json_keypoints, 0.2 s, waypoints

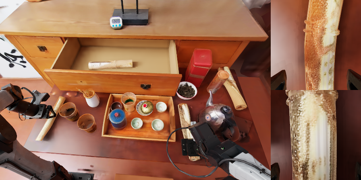R 182 -235 10, 34 2 -94, 9 -100 1, 88. L 288 505 20, 18 -14 -97, 0 -99 15, 74. Camera 13 -1 698, 56 6 -83, 6 -100 -3
{"right": {"points": [141.3, -237.6, 122.5, 177.5, -181.3, 9.1, 186.8, -289.1, 10.2]}, "left": {"points": [266.2, 522.4, 136.3, 288.3, 458.8, 26.4, 288.0, 551.8, 12.7]}}

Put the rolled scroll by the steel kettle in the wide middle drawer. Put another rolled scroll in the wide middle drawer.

{"right": {"points": [144.4, -237.8, 114.9, 179.1, -181.1, 1.2, 189.2, -289.0, 2.1]}, "left": {"points": [267.0, 517.0, 124.6, 285.6, 452.8, 14.5, 287.4, 545.5, 0.7]}}
